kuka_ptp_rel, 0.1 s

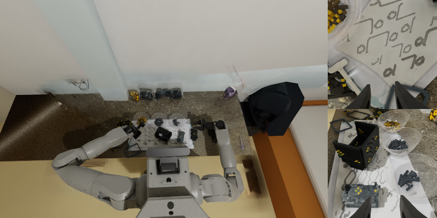R joints 7 -34 -4 99 -11 -7 80, 465 -259 198, 16 90 -40, 98 -18 0, 31. L joints 55 68 -89 -117 71 53 -9, 437 227 142, 19 -19 -96, -75 -66 -2, 26. Camera 31 24 1465, 43 -2 -90, -4 -100 0

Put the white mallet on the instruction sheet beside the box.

R: GRIP(31.1)
L: PTP_REL {A1 -1.22, A2 1.49, A3 0.99, A4 -0.39, A5 4.16, A6 -1.53, A7 -4.24}
L: GRIP(31.1)
